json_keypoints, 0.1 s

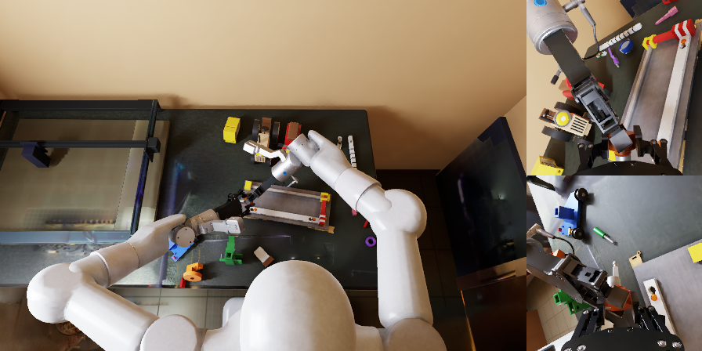R 451 94 116, -32 64 -70, 67 -37 -64, 30. L 445 103 113, 55 -77 -33, -74 -26 -62, 30. Camera 36 52 1191, 42 0 -91, 0 -100 0
{"right": {"points": [489.1, 17.2, 200.4, 434.6, 103.3, 132.3, 467.9, 84.7, 100.3]}, "left": {"points": [379.5, 195.0, 152.6, 426.8, 96.5, 97.2, 463.4, 109.1, 128.1]}}

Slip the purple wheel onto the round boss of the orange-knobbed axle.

{"right": {"points": [488.9, 17.1, 200.4, 444.4, 97.6, 122.8, 457.7, 90.1, 109.9]}, "left": {"points": [379.6, 195.3, 152.3, 422.0, 94.9, 93.0, 468.4, 111.0, 132.1]}}
